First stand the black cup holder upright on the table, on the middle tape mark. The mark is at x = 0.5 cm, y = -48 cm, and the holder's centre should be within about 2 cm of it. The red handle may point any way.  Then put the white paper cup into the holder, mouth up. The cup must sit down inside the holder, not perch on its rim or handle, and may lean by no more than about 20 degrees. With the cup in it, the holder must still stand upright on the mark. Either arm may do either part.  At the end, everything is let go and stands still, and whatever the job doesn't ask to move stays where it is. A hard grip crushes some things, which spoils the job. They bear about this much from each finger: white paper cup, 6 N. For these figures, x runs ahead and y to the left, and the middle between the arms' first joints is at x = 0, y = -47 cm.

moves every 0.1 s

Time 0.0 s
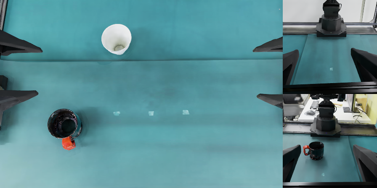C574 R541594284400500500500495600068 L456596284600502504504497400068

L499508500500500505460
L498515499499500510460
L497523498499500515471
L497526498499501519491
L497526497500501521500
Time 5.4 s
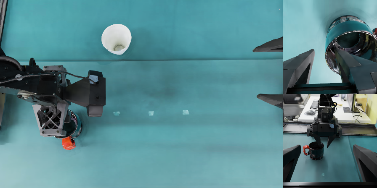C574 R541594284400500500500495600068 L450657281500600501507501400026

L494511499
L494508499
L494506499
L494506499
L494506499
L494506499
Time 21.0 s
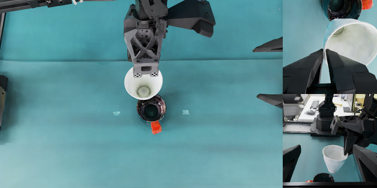C574 R541594284400500500500495600068 L498631298499596472508473404002

L511497490
L509496493500502499500
L508496494
L508496492501502499500
L508496492
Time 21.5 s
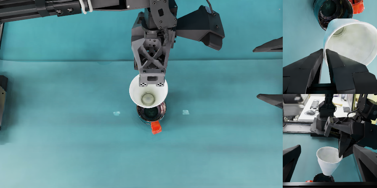C574 R541594284400500500500495600068 L500632294498596472504473404002

L507496492500502499500
L507497494
L507496494500501499500
L506496497
L504495498
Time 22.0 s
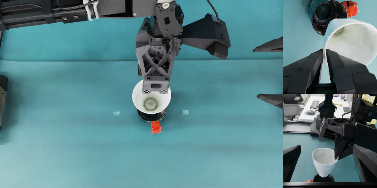C574 R541594284400500500500495600068 L502632291497596472501472404002

L503496500
L503496501
L503496501
L503496501
L502497501
L501498501
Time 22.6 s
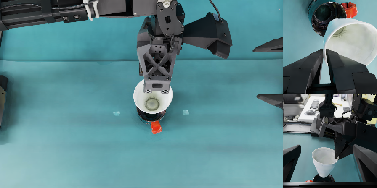C574 R541594284400500500500495600068 L503631291498596473501473404002

hold
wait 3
L500510500
L499520500
L498532499
L497537499
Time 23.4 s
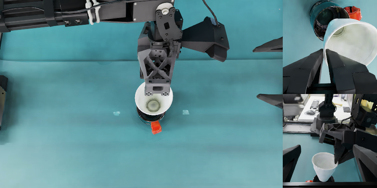C574 R541594284400500500500495600068 L503637291499596473502473404002

L497534499
L497530499
L497526499
L497522499
L497518499
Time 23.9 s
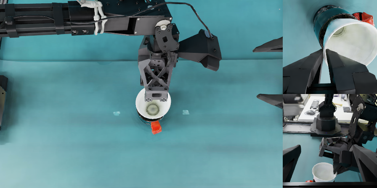C574 R541594284400500500500495600068 L503647291499596473502473404002

L497516499
L497514499
L497514499
L497514499
L497514499
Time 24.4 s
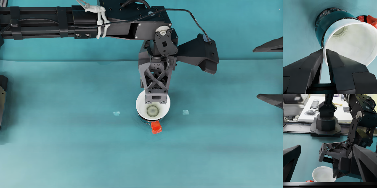C574 R541594284400500500500495600068 L503651291499596473502473404002

L497511499
L496508499
L496506499
L496505499
L496505499
L496505499
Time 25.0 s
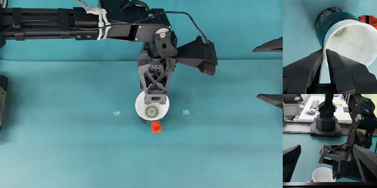C574 R541594284400500500500495600068 L503652291499596473502473404002

L498504500
L498503500
L498502500
L499501500
hold
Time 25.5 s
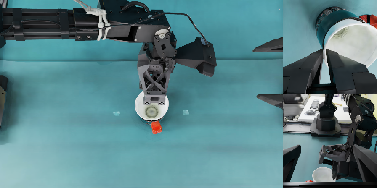C574 R541594284400500500500495600068 L502653291498596473502473404002

hold
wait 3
L500500500500500500524
L500500500500500500524
L500500500500500500514
hold
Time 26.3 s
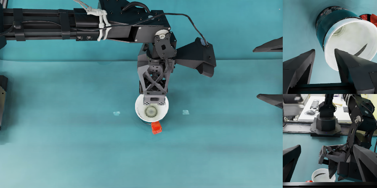C574 R541594284400500500500495600068 L502653291498596472502472404025

hold
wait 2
L500492502
L500484504
L502470508
L504458512
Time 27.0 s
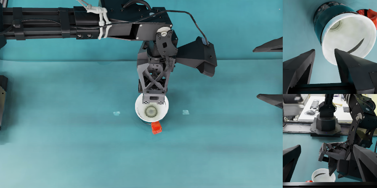C574 R541594284400500500500495600068 L501650291495596472501472404025

L504456515
L504457515501498497500
L503469511501498497500
L503479507501498497500
L503484505501498497500
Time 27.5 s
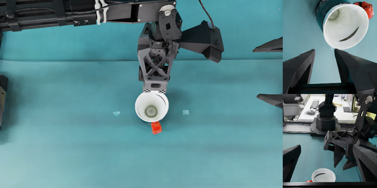C574 R541594284400500500500495600068 L502641294494596471501471404025

L504486504501499496500
L503487504501499496500
L503487504501498497500
L503490504501498498500
L502494503
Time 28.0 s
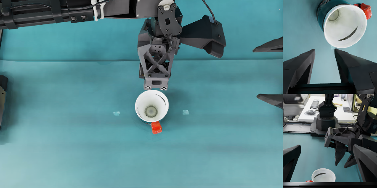C574 R541594284400500500500495600068 L503638295497596472501472404025

L501497502
hold
hold
hold
hold
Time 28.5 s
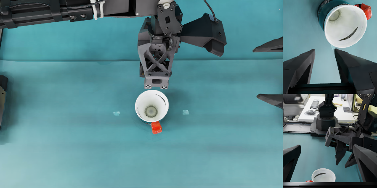C574 R541594284400500500500495600068 L503638295497596472502473404025

hold
hold
hold
hold
hold
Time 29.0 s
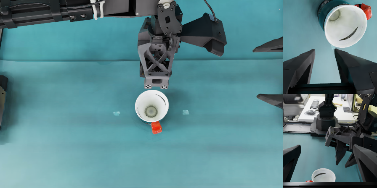C574 R541594284400500500500495600068 L503638295497596473502473404025

hold
hold
hold
hold
hold
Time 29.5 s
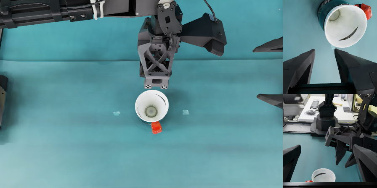C574 R541594284400500500500495600068 L503638295497596473502473404025

done
